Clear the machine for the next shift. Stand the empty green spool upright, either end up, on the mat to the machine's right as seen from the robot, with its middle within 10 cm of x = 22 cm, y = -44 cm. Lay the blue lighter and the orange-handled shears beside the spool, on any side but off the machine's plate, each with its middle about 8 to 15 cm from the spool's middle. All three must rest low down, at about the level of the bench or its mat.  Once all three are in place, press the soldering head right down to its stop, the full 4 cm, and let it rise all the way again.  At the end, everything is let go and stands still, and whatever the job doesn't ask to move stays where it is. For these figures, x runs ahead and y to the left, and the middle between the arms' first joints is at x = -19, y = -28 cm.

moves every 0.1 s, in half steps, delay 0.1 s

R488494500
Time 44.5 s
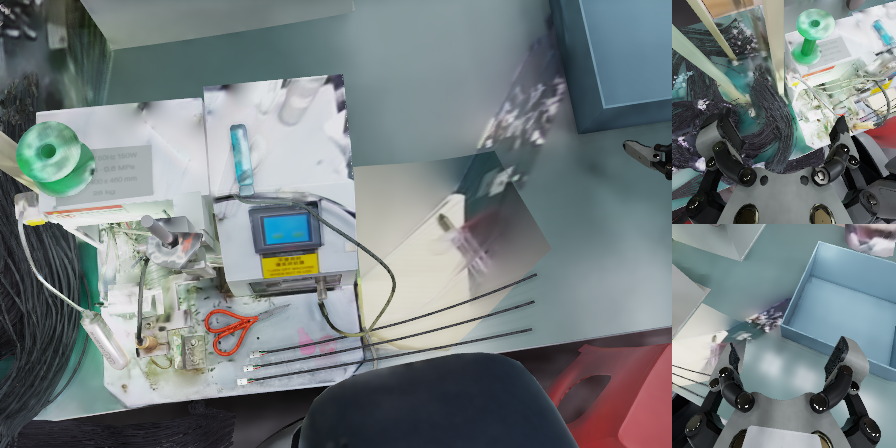C579 R609767337456556571585501552121e617755219 L393733279520558579597499476121e413741172

R476488497
R443478497500496500500
R417472497500494500500
R386466499502486502500
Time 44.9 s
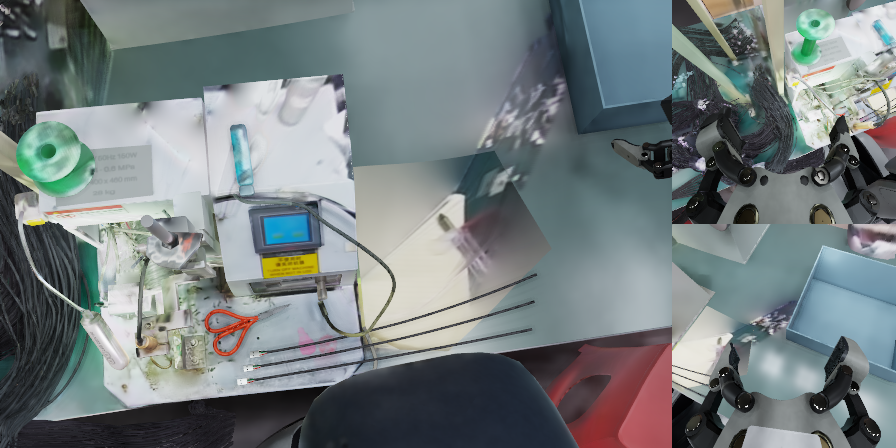C579 R600764337456556570585501553121e615756220 L393733279520558579597499476121e413741172

R370462498502482502500
R362464496502478502500
R358464496502476502500e495496538
R359466492499474504500e499492547
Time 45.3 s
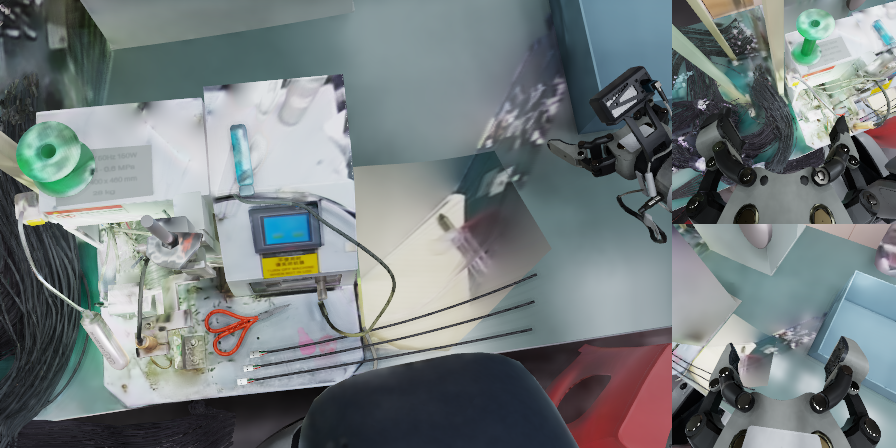C579 R573757336446555563577502564121e612757226 L393733279520558579597499476121e413741172

R364464488500472502500
R365464491500472502500
R363462492499472504500
R361464494497474504500e476482575
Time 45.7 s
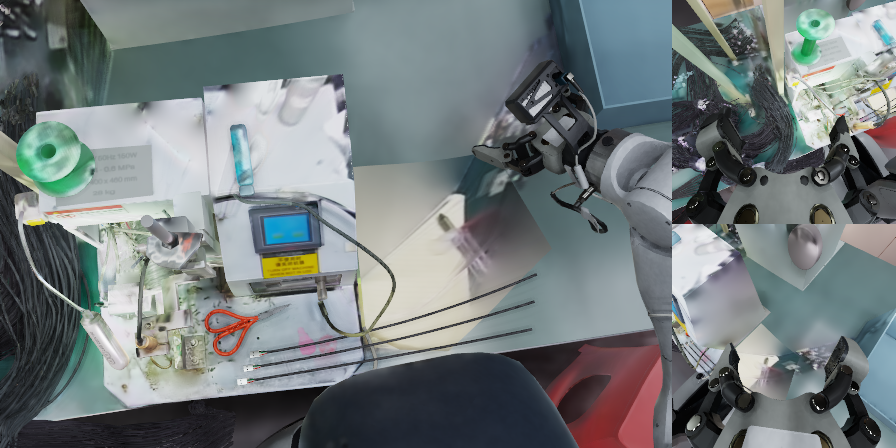C579 R546751334434555551563505577121e609755237 L393733279520558579597499476121e413741172

R361464494498474502500e473476578
R364466497500474500500
R364466501500474502500
R359468504497476504500
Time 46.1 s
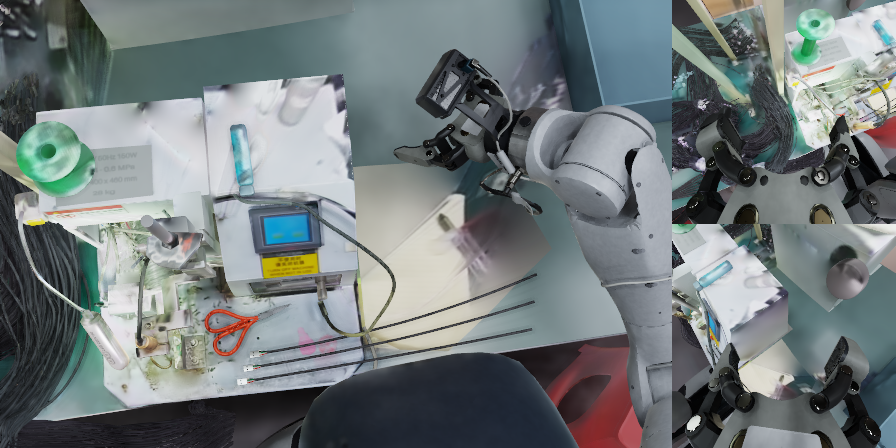C579 R519745334425555537549507587121e600751252 L393733279520558579597499476121e413741172

R358468506499476504500e434464577
R358470506499476504500e434456571
R362472506500478502500
R359470502502480502500
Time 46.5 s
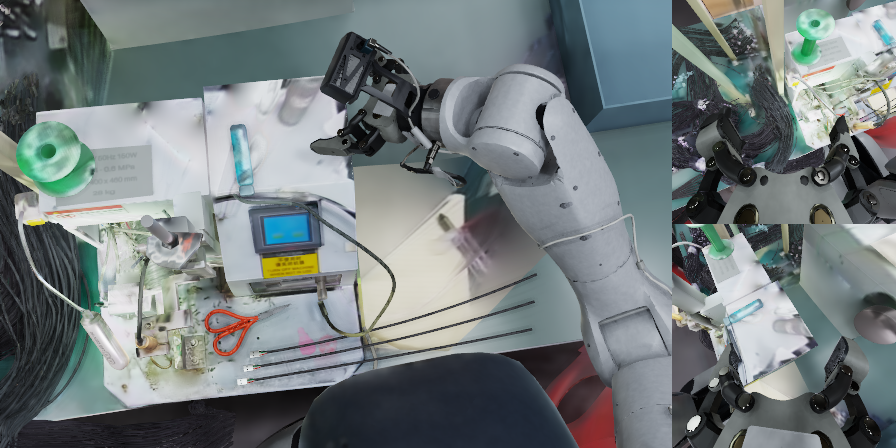C579 R492740335419554524534509594121e585745265 L393733279520558579597499476121e413741172

R358470498504480503500
R358472487503480505500
R359472481503480505500
R361472470505480505500
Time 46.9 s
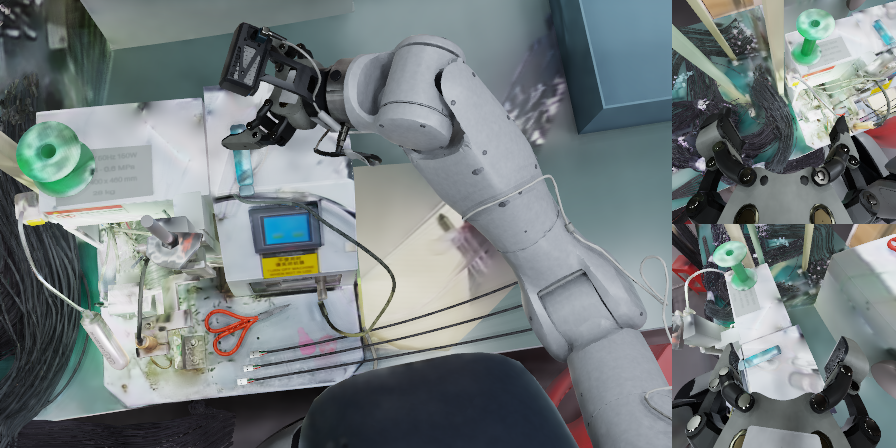C579 R464735334415551514521508597121e567736272 L393733279520558579597499476121e413741172

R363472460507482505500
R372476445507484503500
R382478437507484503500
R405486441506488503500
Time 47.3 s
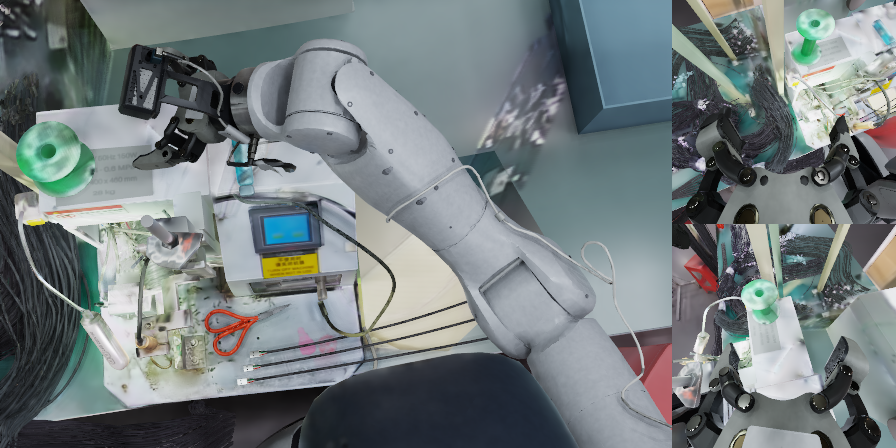C579 R439730325412547507510503599121e552729272 L393733279520558579597499476121e413741172

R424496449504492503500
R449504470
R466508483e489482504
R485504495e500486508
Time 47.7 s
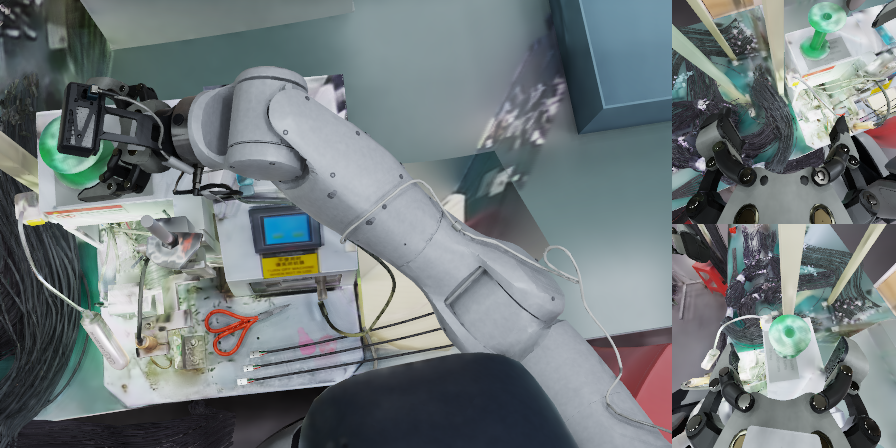C579 R427730318411545505506502600121e545726271 L393733279520558579597499476121e413741172

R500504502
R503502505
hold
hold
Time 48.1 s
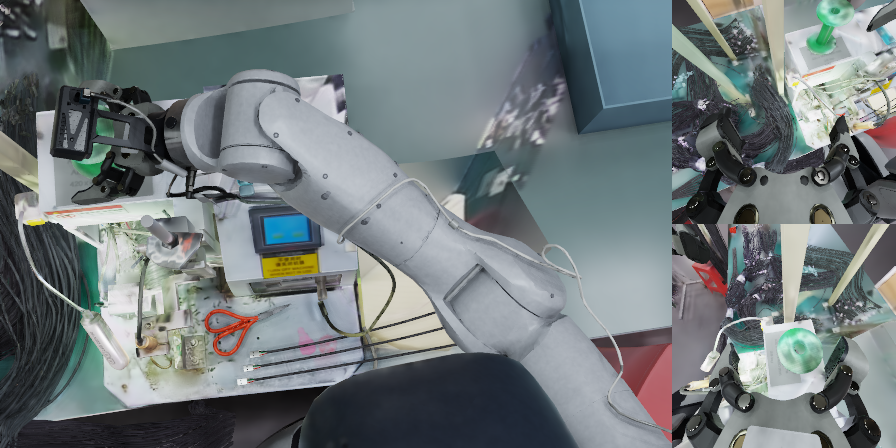C579 R427731318411546505506501600121e545724272 L393733279520558579597499476121e413741172

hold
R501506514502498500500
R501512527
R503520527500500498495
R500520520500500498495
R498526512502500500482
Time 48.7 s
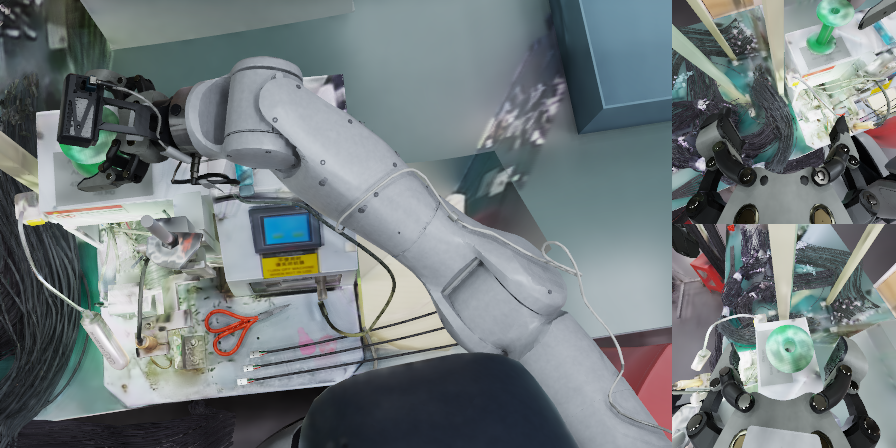C579 R427734323411546505506501600117e545722273 L393733279520558579597499476121e413741172

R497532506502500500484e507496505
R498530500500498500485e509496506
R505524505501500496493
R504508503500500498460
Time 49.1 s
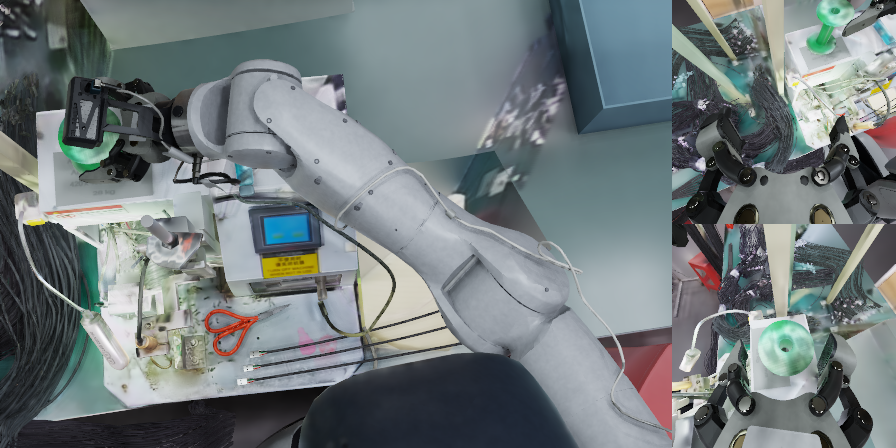C579 R427739324411546505505500600098e546721273 L393733279520558579597499476121e413741172

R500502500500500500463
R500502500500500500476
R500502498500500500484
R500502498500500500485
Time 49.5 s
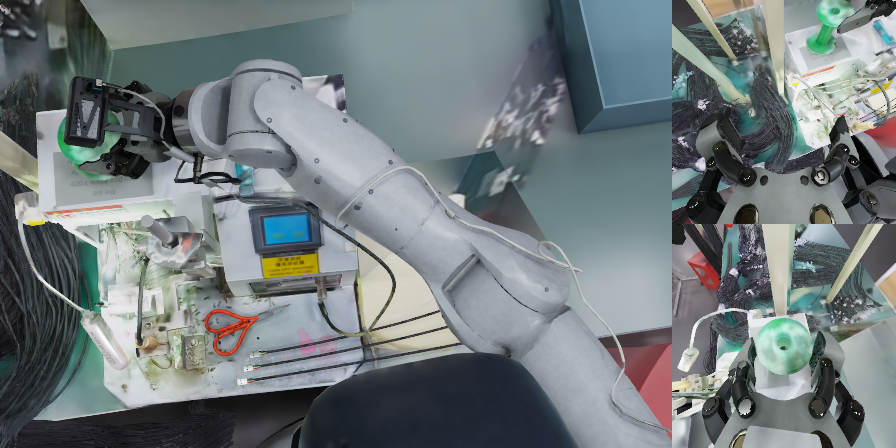C579 R427739324411545505505500600077e546722273 L393733279520558579597499476121e413741172

R500502498500500500484
R500494500
R500484500
R500468500
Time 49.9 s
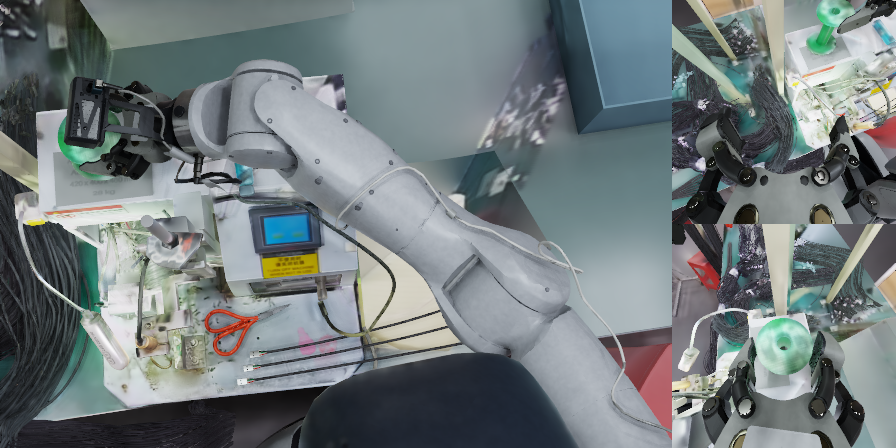C579 R427739324411546505505500600077e546721273 L393733279520558579597499476121e413741172

R498454500
R498466500
R496482497
R498494498
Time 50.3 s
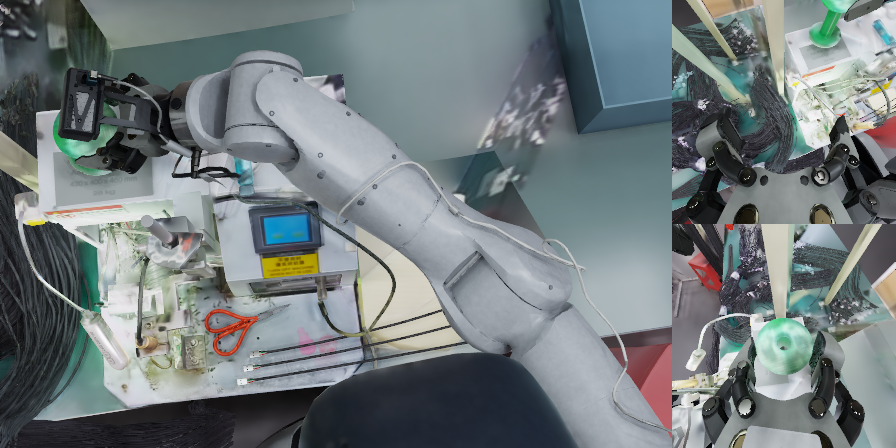C579 R427734324411546505506500600077e546720274 L393733279520558579597499476121e413741172

R498494498
R498494498
R498494498
R498496500
hold
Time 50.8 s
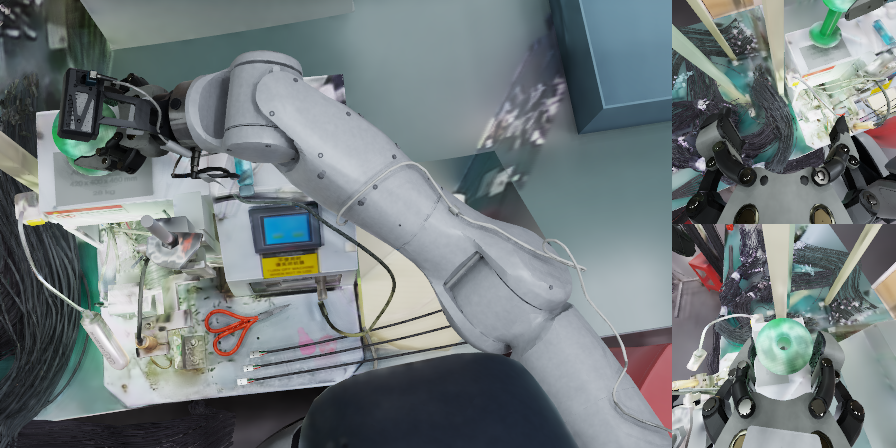C579 R427733324411546505505500600077e546720274 L393733279520558579597499476121e413741172

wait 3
R510492500
R520484500
R558484505500506500490
R588490509500512500490
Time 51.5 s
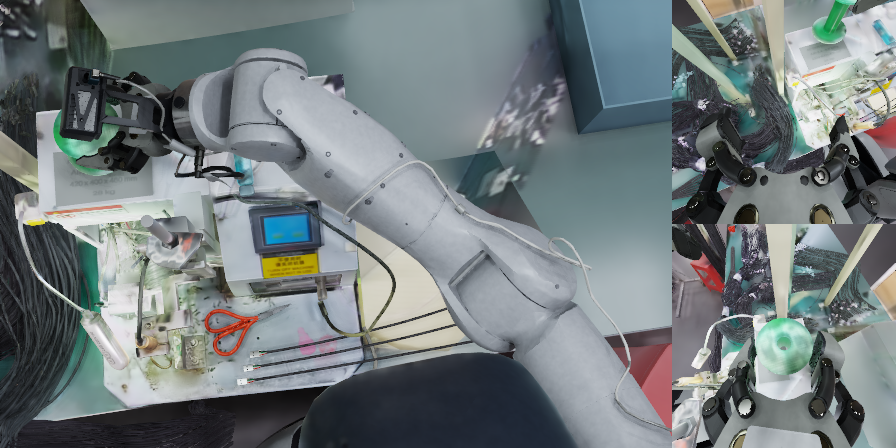C579 R432730323411546506506500600077e551723275 L393733279520558579597499476121e413741172

R620498513500518500490
R636506512500520500490
R644510511500520500490
R646512511498522498490
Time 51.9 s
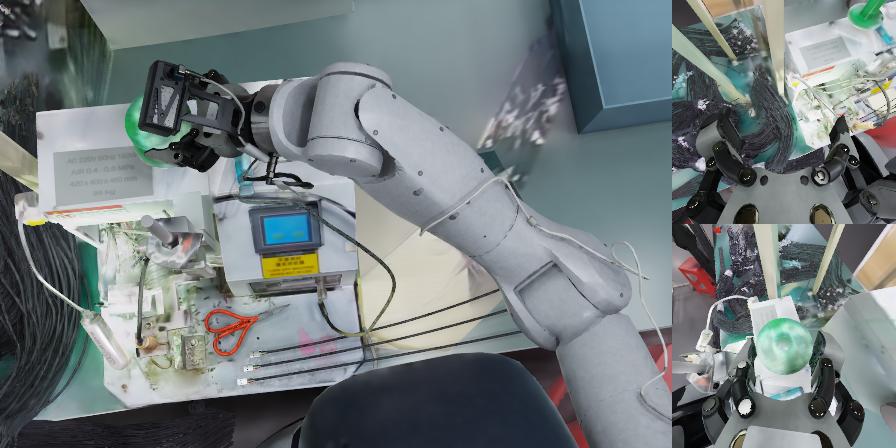C579 R457729325412545517519500598077e571734274 L393733279520558579597499476121e413741172

R646510511500522498490
R646508511500520500490
R647510509500520500490
R646510511500522498490e594528446
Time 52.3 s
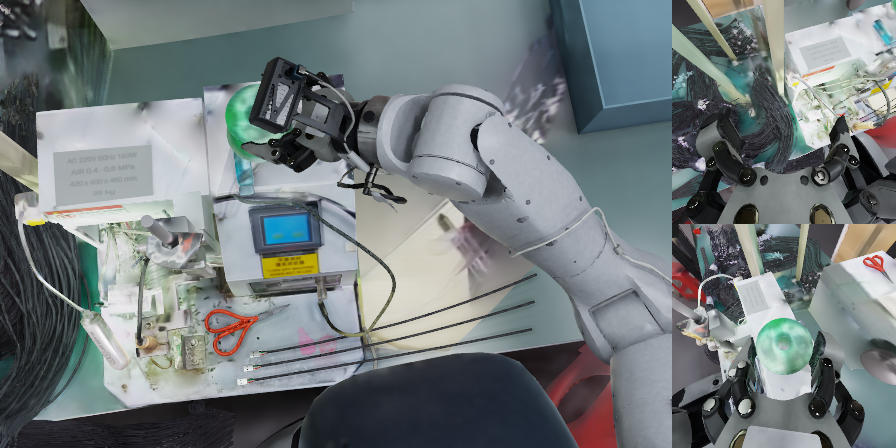C579 R489729327416545531535500594077e594742265 L393733279520558579597499476121e413741172

R645520509499522496490e589526438
R644528505498520498490
R634556501498520498490
R624578499500520498490
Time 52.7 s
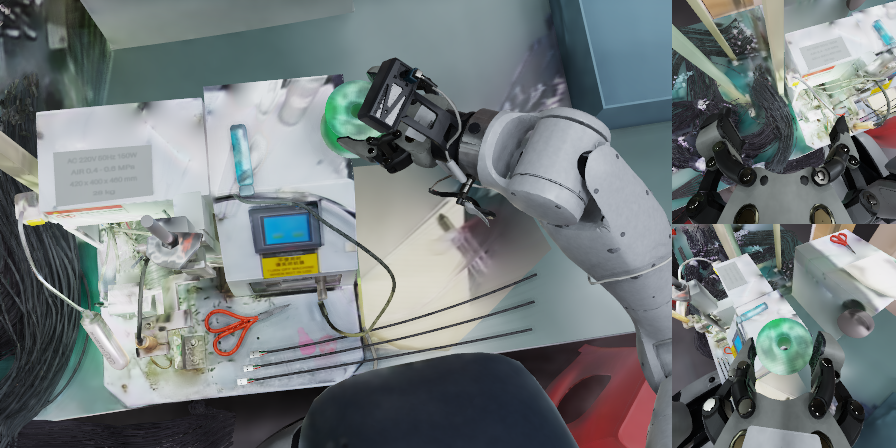C579 R513733329421544541546500589077e609745253 L393733279520558579597499476121e413741172

R596612490498516498490
R574632487496516497490
R550648481494514497490
R539650479494512497490
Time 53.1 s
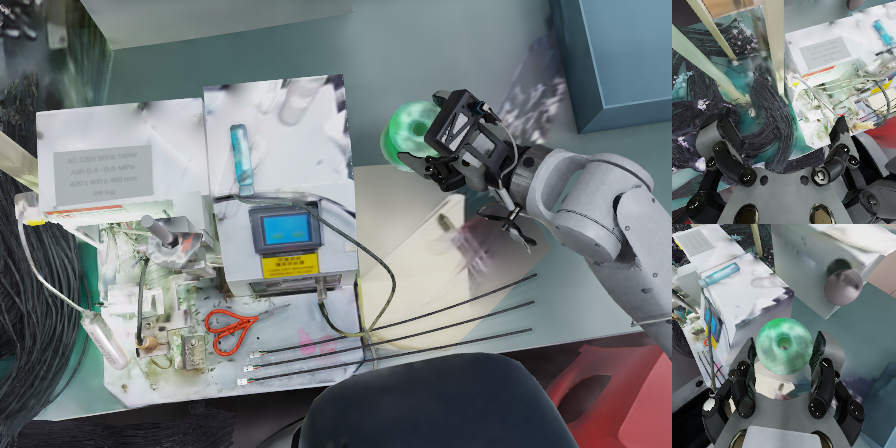C579 R528755328426544551556499583077e620748235 L393733279520558579597499476121e413741172

R529652477494512497490e496526426
R523654476494512497490e484528434
R517648477494510501490
R515644476496508501490
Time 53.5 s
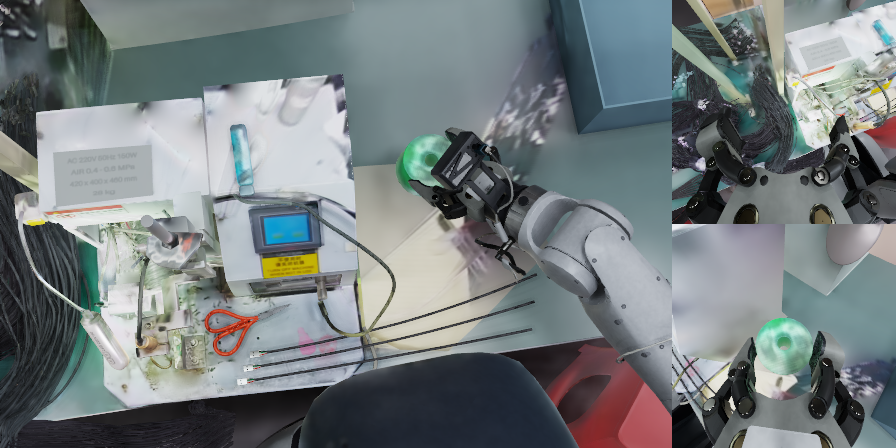C579 R533783325431545557563499578077e620752223 L393733279520558579597499476121e413741172

R512626480496506499490
R507608483494504499490
R502574490
R500554492
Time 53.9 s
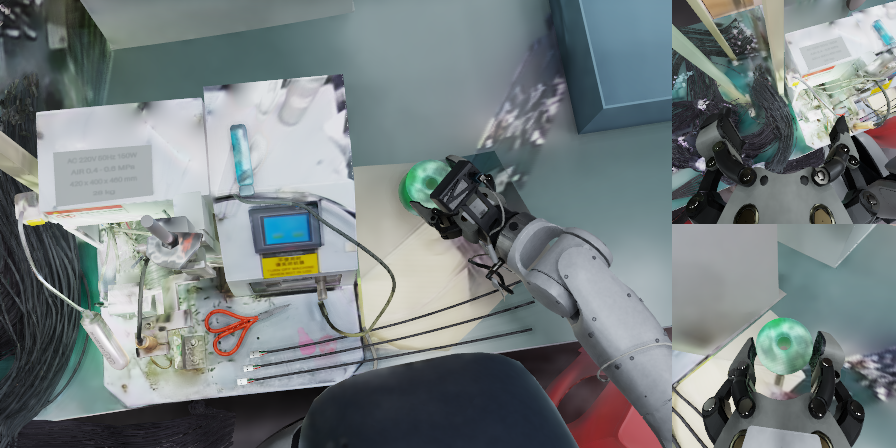C579 R535805323433546558566500575077e616755219 L393733279520558579597499476121e413741172

R499534496
R498526498
R498514498
R496506497
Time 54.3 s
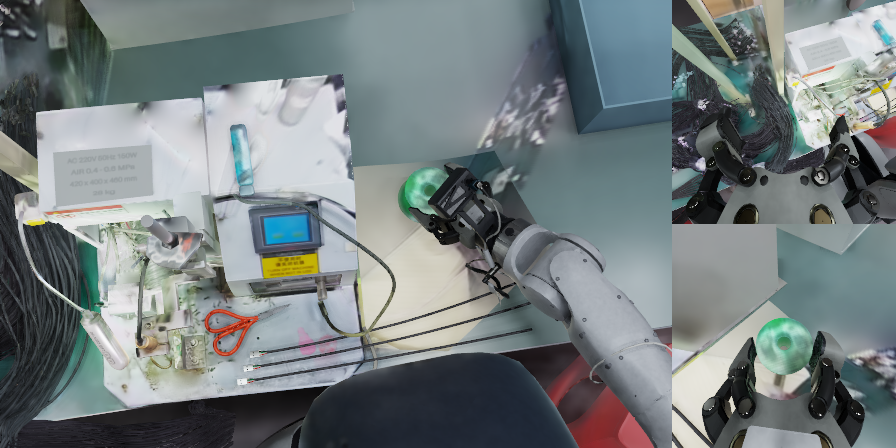C579 R535808323433545558566500575077e615756220 L393733279520558579597499476121e413741172

R499506496500500500530
R499506496500500500530
R499506496498500498523
R499506496498500498506
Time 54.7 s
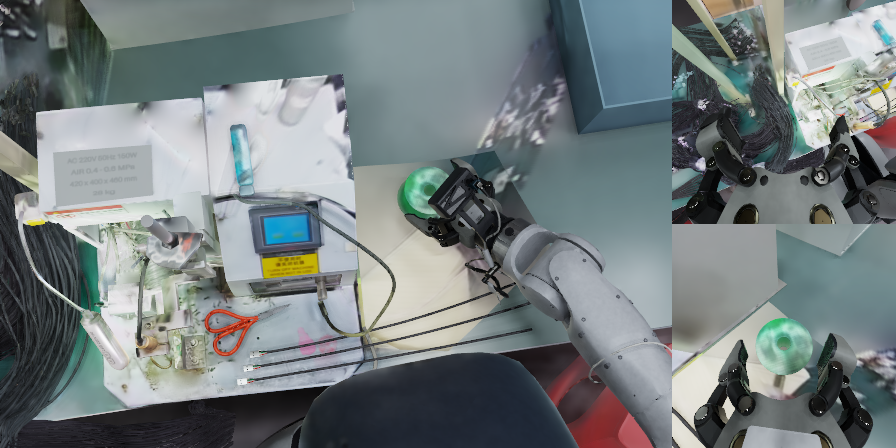C579 R535809323433546559566500575105e615756220 L393733279520558579597499476121e413741172

R499502496
R498500498
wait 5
R500488500
R500478500
R501446504496502499500
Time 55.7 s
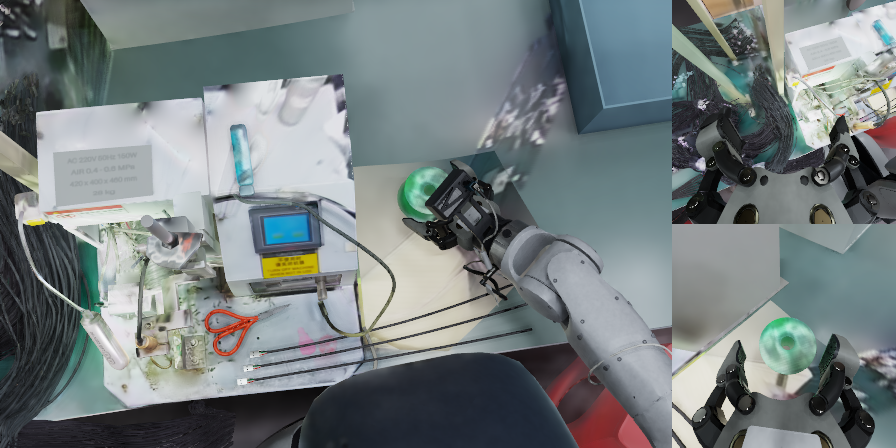C579 R534807322433546558566500576105e615756220 L393733279520558579597499476121e413741172

R502424509491502496500
R493390515483504493500
R490372519478504490500
R477354522477504492500
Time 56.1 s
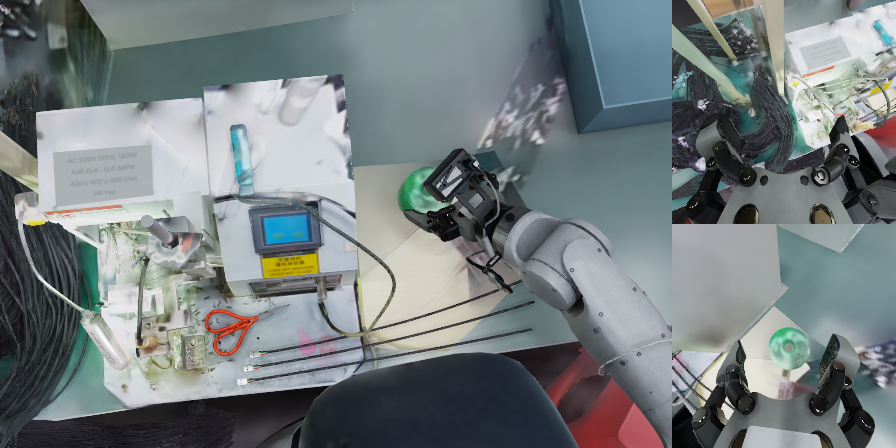C579 R533790322438559551568509573105e615754226 L393733279520558579597499476121e413741172

R476358522476506489500
R458356518476506489488
R446358516476506489488e435470636
R422370512478506490479
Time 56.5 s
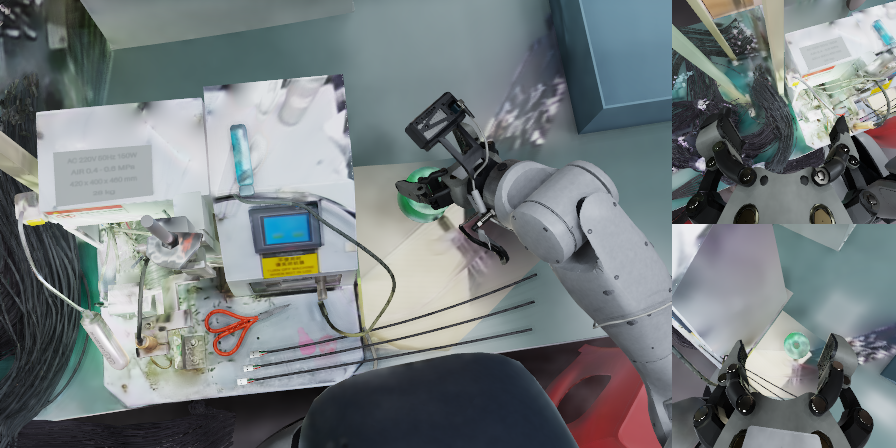C579 R528765324448576539574518565095e608749247 L393733279520558579597499476121e413741172

R411384510480508488485
R386414501481510484478e470344657
R394440510486512475485e446330636
R384462509489512471482
